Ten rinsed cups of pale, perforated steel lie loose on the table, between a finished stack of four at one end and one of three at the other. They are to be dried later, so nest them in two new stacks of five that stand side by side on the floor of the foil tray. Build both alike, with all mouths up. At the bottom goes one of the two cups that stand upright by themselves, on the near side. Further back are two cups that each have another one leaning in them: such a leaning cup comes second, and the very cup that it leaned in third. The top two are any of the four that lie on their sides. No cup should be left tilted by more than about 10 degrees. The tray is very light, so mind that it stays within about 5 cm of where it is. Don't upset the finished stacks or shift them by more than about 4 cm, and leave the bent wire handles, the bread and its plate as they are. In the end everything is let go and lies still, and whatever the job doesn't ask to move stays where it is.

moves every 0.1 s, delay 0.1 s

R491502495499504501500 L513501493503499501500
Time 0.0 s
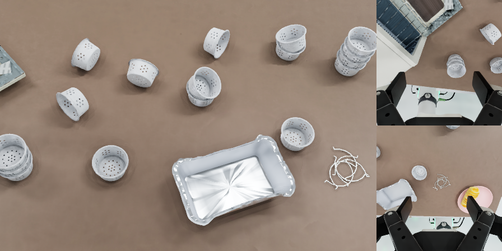C561 R600636376497600491600502497087e601580264 L406646381498598478600504508088e399583277

R483505491498507502500 L526501486506499501500
R476511487497510503500 L538503479508498502500
R471516483496512504500 L545502471510498502500
R471520482495513504500 L546503466511498502500
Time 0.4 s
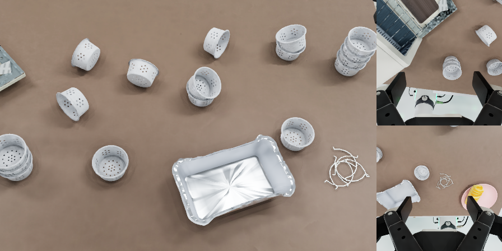C561 R595638375495599489599503489087e601580264 L414648379497598483599505509088e400582272

R473523482496513504500 L544504465512497502500
R476524483496513504500 L542507465512497501500
R477526484497513504500 L541509465511497501500
R479527484497513504500 L540512466511497501500
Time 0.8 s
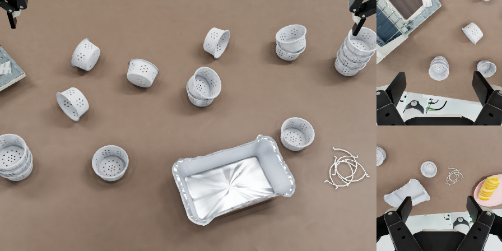C561 R589645372492598485598505479087e600580264 L426649372495600492599506511088e401580261

R480527484497514504500 L540513467511497501500
R481528484497514504500 L540514468511497500500
R482528485497514504500 L540515468511497500500
R483528485497513503500 L539516469511497500500
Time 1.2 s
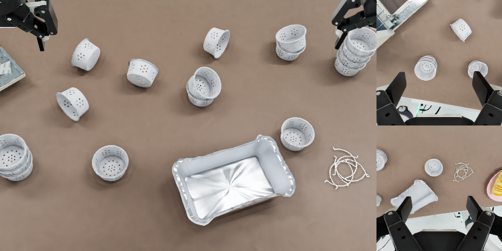C561 R584653370487597481594506467087e600580264 L438652364494600501599506513088e401579251

R484528486497513503500 L539517469512497500500
R484529487496514503500 L538519470512497500500
R485530488496514503500 L536520470512497500500
R485530489496514503500 L534522471511497500500
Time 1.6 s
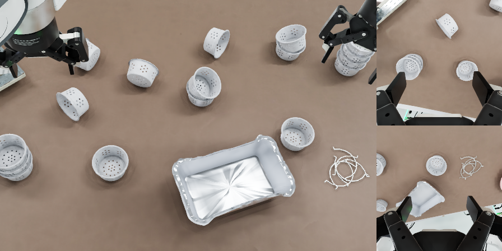C561 R581662367483596479589506456087e600580265 L450658357493599511599505515088e402580243

R486531491496513503500 L532523472511497500500
R486532492495513503500 L530526474512497500500
R487533494495513503500 L529527476512497501500
R487534495495513503500 L525530478512497501500
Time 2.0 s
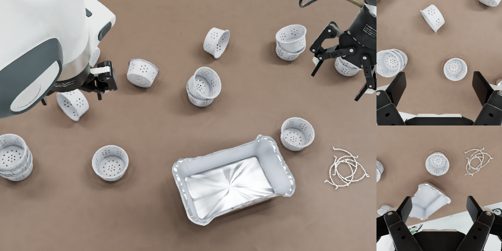C561 R578671365479595476583505445087e600580265 L461666350493598520598503517088e402581237

R488534495495513503500 L522532480513497502500
R489534495494514503500 L518534484513497502500
R490533495494514502500 L516536486513498502500
R491531496494513502500 L510536490512498502500
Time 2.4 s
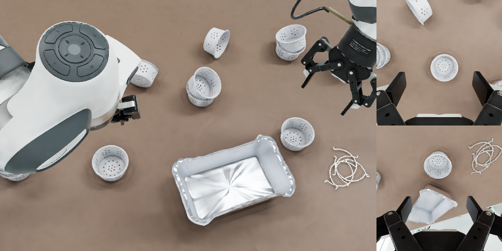C561 R576682364474593473576503436087e600581269 L470677344492595529598502520088e404582234

R493527497495511502500 L506533495511498502500
R494522498497509502500 L502529499509498502500
R495514499498507502500 L500519502507499501500
R496511499499505502500 L500516503505499501500
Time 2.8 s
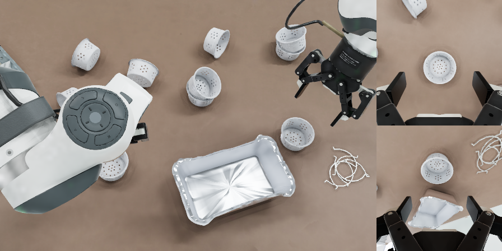C561 R575690363472591471571499429087e600582273 L473687341491592537598501521088e407582233

R496509499500504502500 L500514504503499500500
R496509499501504502500 L500514504
R496508498501503502500 L501514504
R496508498500503502500 L501514503
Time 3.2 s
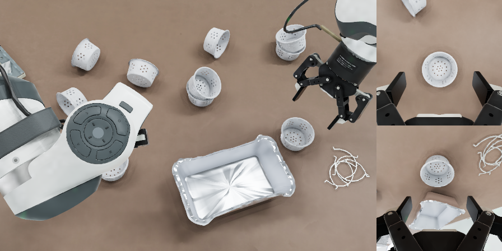C561 R574693363471591471569499428087e600583274 L473692342490592539598501522088e409582235

R496507498500503502500 L501513503503500500500
R496507499500502502500 L501512502
R496508499 L500512502
R495506500 L500508502
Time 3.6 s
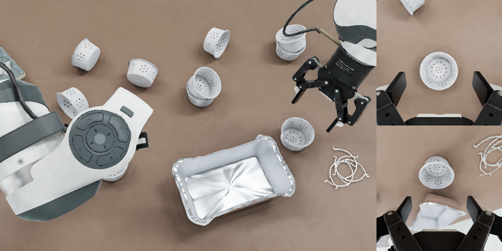C561 R574695363471591470569499428087e600583275 L473695342491591540598500522088e410582236

R495504500 L500505502
R495502500 L500503502
R495501499501502502500 L501502502
R495501499501502502500 L501501502
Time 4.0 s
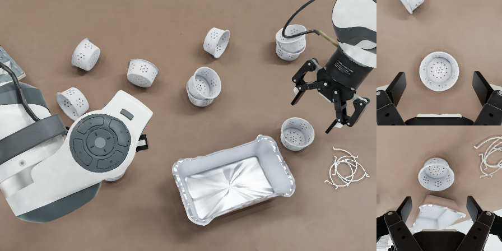C561 R574696363471591470569498428087e601583275 L473696342491591540598500522088e410582237

R496501499 L500501501
R498500498 L500501501
hold
R501498499
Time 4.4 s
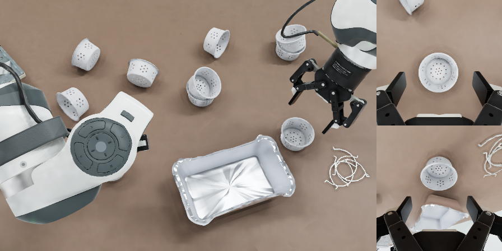C561 R573697363469591471568500427087e600583275 L473696342491591541598500522088e411582237

R502498499
R502497499
R501498499
R500498499
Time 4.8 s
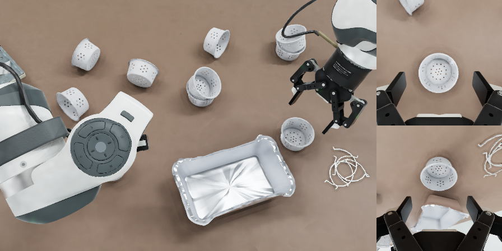C561 R573697363469590471568500426087e601583275 L473696343491591541598500522088e411582237

R500498498
R500499498
hold
hold
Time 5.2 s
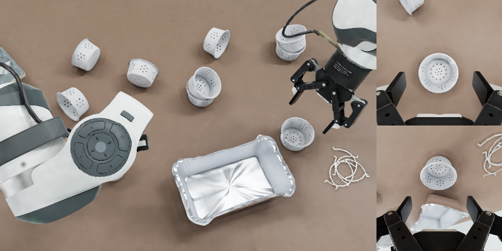C561 R573696362469591471568500426087e601583275 L473696343491591541598500522088e411582237

hold
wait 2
R498512501 L500512501
R497522500 L499522502
R496524500 L499524501
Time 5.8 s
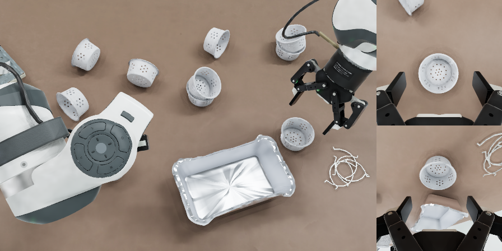C561 R573697362469591472567500426087e600583275 L473698343490590542598500522088e411582239

R496527500 L499526501
R496526502 L499523501
R497525503 L500520502
R497522504 L500517501
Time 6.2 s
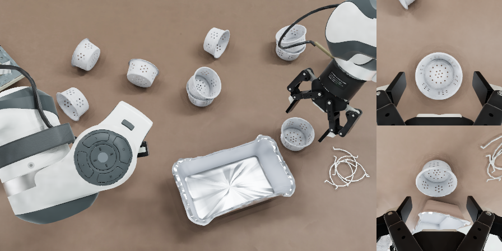C561 R573703361469591472567500426087e600583276 L473704343490590542598500522088e413582243

R497517504 L500511501
R496514504 L500509501
R496513504 L499508501
R496514504 L499508501
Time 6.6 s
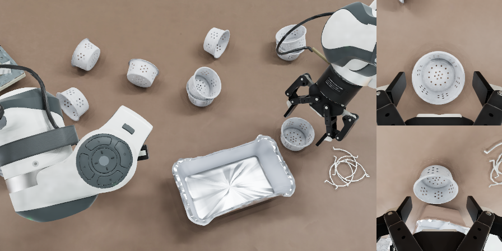C561 R573707361469591472567500426087e600584278 L473708343491590542598500522088e415582247

R496515504 L499509501
R496516504 L499510501
R496514504 L499507501
R496511504 L499505501
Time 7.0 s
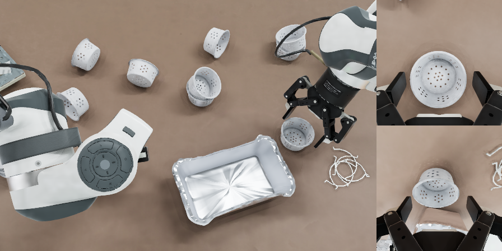C561 R573709361469591472567500426087e600585279 L473711344491590542598500522088e416582249

R496508504 L499502501
R496507504
R496506504
R497506504
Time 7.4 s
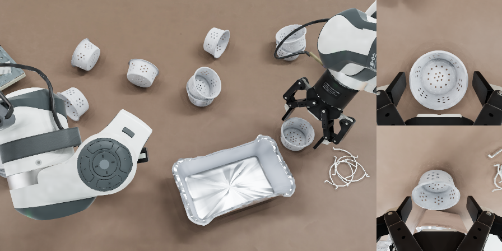C561 R573710361469591472567500426087e600585279 L473712344491591541598500522088e416582250

R497504504
R498502504
R499499504
R500498504
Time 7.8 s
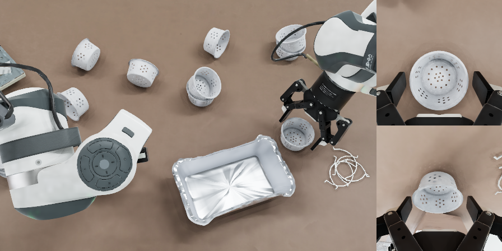C561 R572712361469591471568500427087e600586281 L472712344491591541598500522088e416582250

R501498502
R501498500
R501499499
R501499498
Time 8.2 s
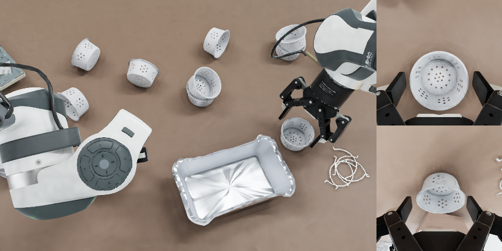C561 R572711362469591472568501427087e600586281 L472712344491591541598500522088e416582250

R501499498
R501499498
R500499498
hold
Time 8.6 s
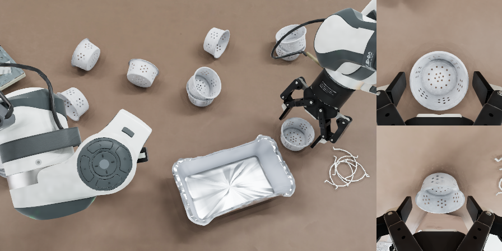C561 R572711362469591471568500426087e600586281 L472712344491591541598500522088e416582250

hold
hold
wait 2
L500500500500500501460
L500500500500500501460
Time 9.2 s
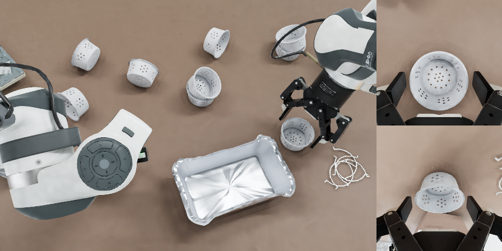C561 R572711362469591471568500427087e600586281 L472711344491591541598500522087e416582250

L500500500500500500460
L500500500499499500460
L499487499499498500460
L499472499499496500460
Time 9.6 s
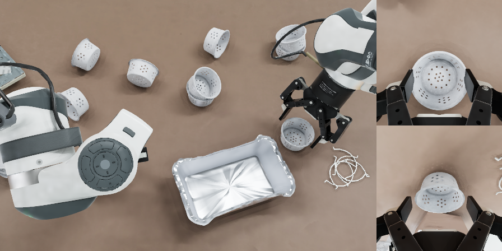C561 R572711362469591471568500427087e600586281 L473711344491590542597500522068e416582250

L506461497498490500460
L512452494498486500490
L523452491499484500490
L530456488499482500490
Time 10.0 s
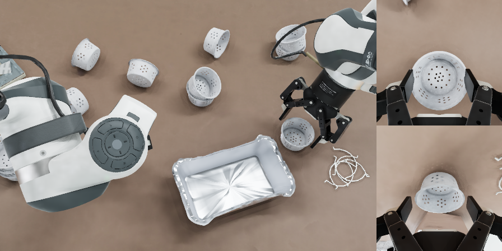C561 R572711362469591471568500427087e600586281 L475703345487591538595500532068e415581248

L536465485499480499490
L540474483497480498490
L544482483496479498490
L546489485495479498490
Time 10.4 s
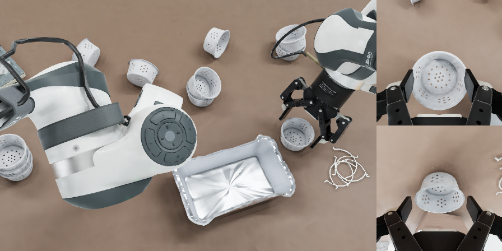C561 R572711362469591471568500427087e600586281 L484692341479590538587499550068e416582247

L548494488495479498490
L550497490494480497490
L552501490493480496490
L553505489491480496490
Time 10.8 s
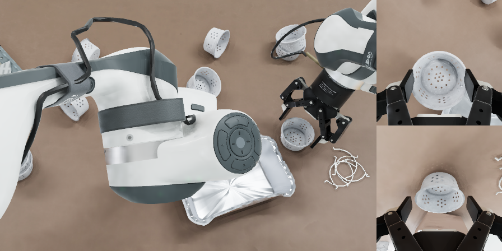C561 R572711362469591471568500427087e600586281 L496686338471588536574497567068e417583263

L554512486491480498490
L553516483493480500490
L552519482495481502490
L551518482497481503490
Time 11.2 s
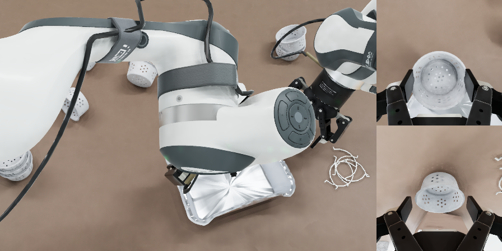C561 R572711362469591471568500427087e600586281 L510687335468591526557497582068e421591289

L541525485497487503490
L532533489497493503490
L519540492497498502490
L510540494497500502490e520516505
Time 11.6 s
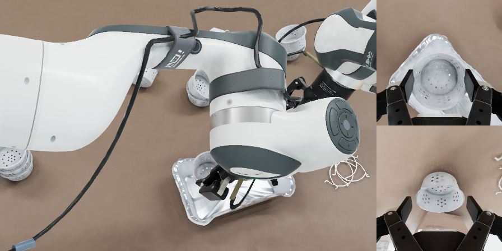C561 R572711362469591471568500427087e600586281 L522695332463591520545498589068e432602297

L505535495498501502490e516510500
L505524495
L505519492
L505516490
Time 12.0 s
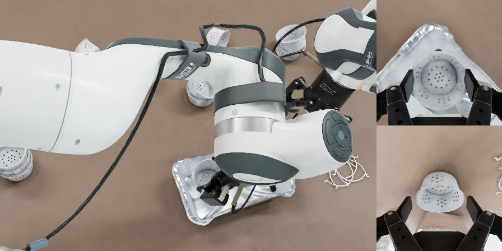C561 R572711362469591471568500427087e600586281 L522703333462590519544499590068e436605299

L505517491
L504518491
L503519492e509500492
L503519492e510499490
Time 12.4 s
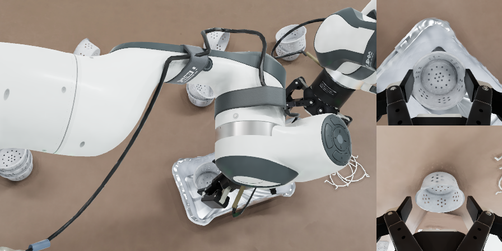C561 R572711362469591471568500427087e600586281 L522705332462590519544499590068e437606299

L503518491
L502515488498502501490
L501510487497502500490
L500507488497501500490
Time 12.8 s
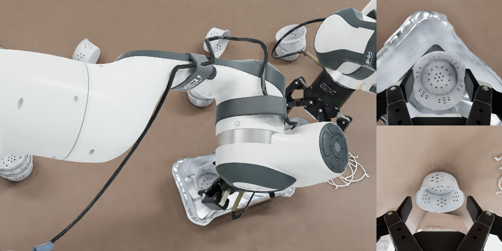C561 R572711362469591471568500427087e600586281 L523710333462590521544498590068e439607298

L500506488497501500490
L500506488497501500490
L500506488497501500490
L500506488497501500490
L500505489497501500490
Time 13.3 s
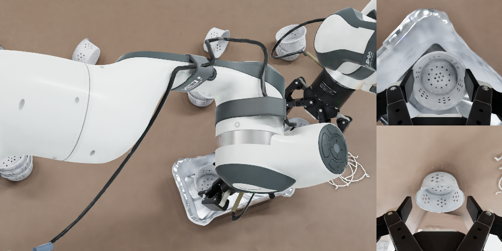C561 R572711362469591471568500427087e600586281 L523710333462590520544498590068e439607298

L499502492
L499502492
L499502494
L499502495
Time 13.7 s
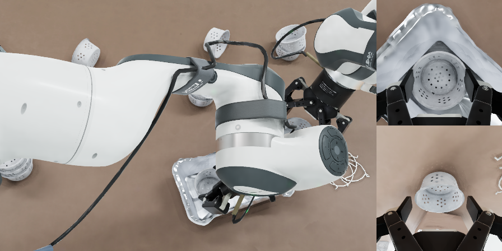C561 R572711362469591471568500427087e600586281 L523711331462590519544499590068e439607297

L498502496
L498502497
L498502497
L498502497
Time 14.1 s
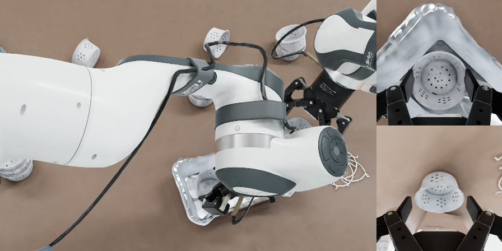C561 R572711362469590471568500427087e600586281 L523711331462591519545500589068e439606297

L498502497
L498502497
L499502498
L499502498
L499502498
L499501498499500501514
L499501498499500501513
L499498498499500501513
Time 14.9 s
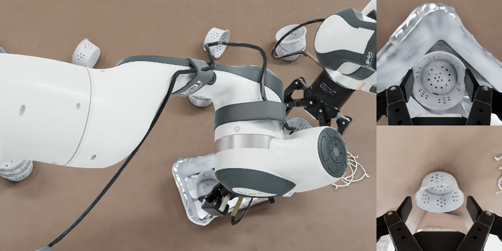C561 R572711362469591471568500427087e600586281 L523711330462591519545500589070e439606297

L499494500500500501508
R501501500500500500460 L501477505
R501501500500500500460 L502462507e497486485
R500501501500500500460 L501450512500500497507e491481483
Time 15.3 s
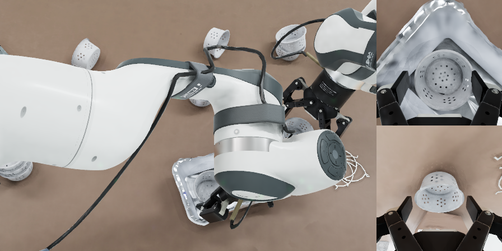C561 R572711361469590471568500427071e600586281 L523711328462591517545503589081e438605296

R501500501501500500460 L501443518498501495507
R500487500500499500460 L499447530496501492507
R500473500500498500460 L498456540493501489500
R499459499500496500460 L497468549491501487500
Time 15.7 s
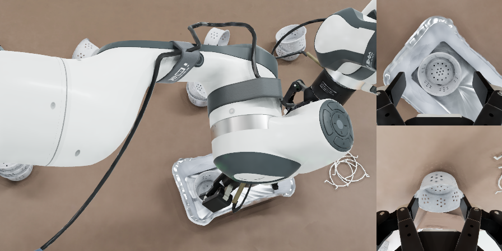C561 R572710361469590471568500427068e600585279 L523697332468594513547504588088e434600293

R498450498501493499490 L499477553489501485500
R495448495501491499490 L501482552489501485500
R493451492501490498490 L503484550489501485500
R487457487500489498490 L505485549489501485500
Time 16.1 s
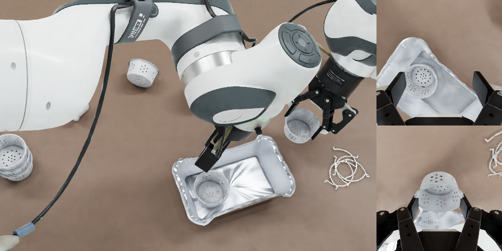C561 R570697360469590470571501429068e600583274 L522693345480598503548507587088e429599296

R483462483500488498490 L508487548489501484500
R479469479500488498490 L509490550488501484500
R477474476501488498490 L509492551487501483500
R475482473501488497490 L509493553487501483500e495532537
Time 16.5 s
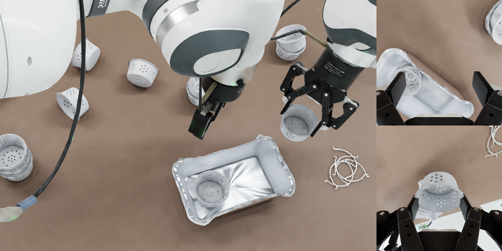C561 R563685353471590467577502437068e598580266 L522689359495599491551510585088e425602302

R474488469501488497490 L508494554487501482500e497536538
R473498466500488498490 L507495555488501483500
R473504464500489498490 L505497555488501483500
R475513466500489498490 L503499554488501484500
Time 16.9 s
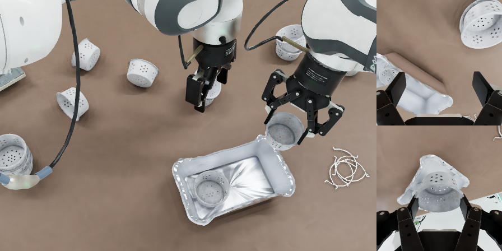C561 R555683346475590465583501444068e597580261 L523689371509598481554511584088e424608310

R476520469500490499490 L502502554487501484500
R483516481501493500490 L501501541490501488500
R489521489502495500490 L500508533492500492500
R492523495502496501490 L500513525494500495500
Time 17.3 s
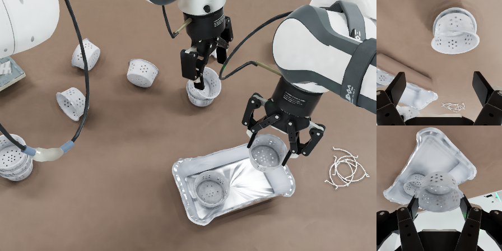C561 R548688336480590462588498452068e596579259 L524691384522593471557512581088e425620318

R493524497502496501490 L501513520495500496500
R493519499501496502490 L500509516497499497500
R493518501501496502490 L497504514
R493517504500497502490 L494499512
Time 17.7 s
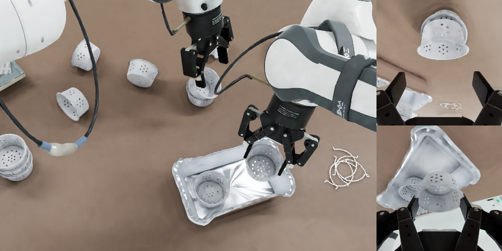C561 R548693335481591462588498452068e595579259 L526695386524592468558513581088e427626321

R493517505500497502490 L494496511
R493516505500497502490 L494496511
R493515505500497503490 L495497510
R492515505501497503490 L496497509
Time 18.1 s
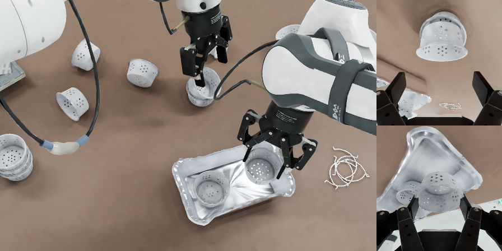C561 R548697334481591462588498452068e595580260 L525695387525591467557513581088e427627322

R492514504501497503490 L497499507
R492513504500497502490 L498499505
R491510504500496502490 L498500502
R491507504500496503490 L498500500
